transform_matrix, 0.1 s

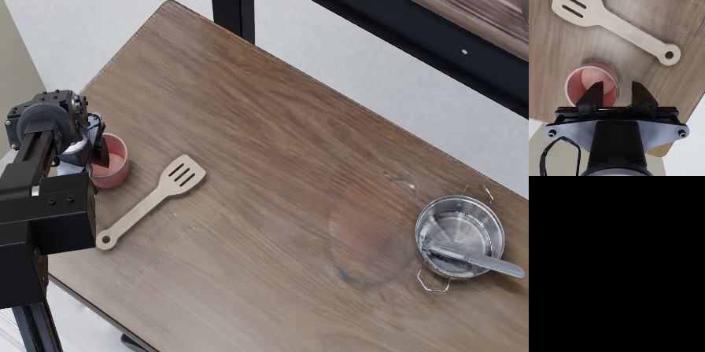R 244 247 47, 7 3 -100, -94 -33 -7, 32. Camera 19 -169 904, 36 27 -90, 60 -80 0
matrix: 0.327 -0.942 0.067 0.244 -0.945 -0.326 0.027 0.247 -0.003 -0.072 -0.997 0.047; gripper: 0.032

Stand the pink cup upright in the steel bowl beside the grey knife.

matrix: 0.327 -0.943 0.065 0.245 -0.945 -0.327 0.013 0.242 0.009 -0.065 -0.998 0.040
